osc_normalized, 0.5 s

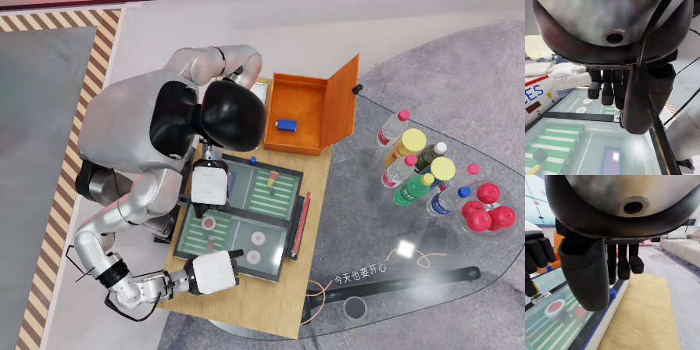R 125 -232 278, 2 25 -97, 88 45 13, 33, tips 6 88 208, -10 171 200, -14 78 131, -32 79 122, -52 87 116. L 54 -85 275, -34 -3 -94, 6 100 -5, 17, tips -58 -101 196, -70 -161 185, -50 -79 119, -66 -79 108, -83 -83 96. Camera 234 -315 1457, -4 27 -96, 99 16 0

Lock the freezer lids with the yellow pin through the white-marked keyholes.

[0.000, 0.000, 0.000, 0.000, 0.000, 0.000, 0.30, 0.000, 0.000, 0.000, 0.000, 0.000, 0.000, 0.000, 0.000, 0.000, 0.000, 0.000, 0.000, 0.000, 0.000, 0.000, -0.003, -0.002, 0.004, 0.000, 0.000, 0.000, 1.00, 0.000, 0.000, 0.000, 0.000, 0.000, 0.000, 0.000, 0.000, 0.000, 0.000, 0.000, 0.000, 0.000, 0.000, 0.000]
